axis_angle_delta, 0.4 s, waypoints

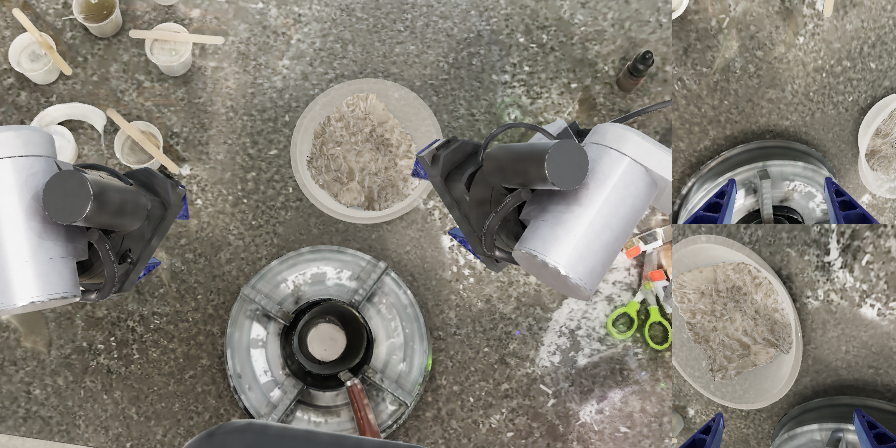R 410 -94 149, 29 29 -91, -65 -64 -41, 72. L 325 168 187, 23 -11 -97, 87 -42 26, 51. Camera 140 -26 1048, 25 4 -97, 14 -99 0

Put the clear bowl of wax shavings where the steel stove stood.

done
